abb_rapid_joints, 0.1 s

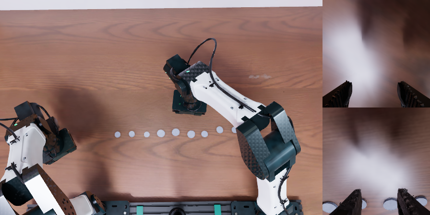R joints 35 119 89 -60 -1 41, 319 -30 54, -2 1 -100, -11 -99 -1, 37. L joints 30 85 44 -50 1 0, 185 363 56, -1 -1 -100, 52 -85 0, 38. Camera 30 25 906, 33 4 -94, 0 -100 -4
T_ROB_R: MoveAbsJ [34.9,119.5,88.7,-59.9,-1.0,40.7], vmax, fine, tool0;
T_ROB_R: g_MoveTo 36.5;
T_ROB_L: MoveAbsJ [30.4,85.2,44.0,-50.4,1.0,0.2], vmax, fine, tool0;
T_ROB_L: g_MoveTo 38.4;

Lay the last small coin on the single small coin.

T_ROB_R: MoveAbsJ [23.4,115.3,85.6,-59.0,0.1,20.6], vmax, fine, tool0;
T_ROB_R: g_MoveTo 37.0;
T_ROB_L: g_MoveTo 39.5;
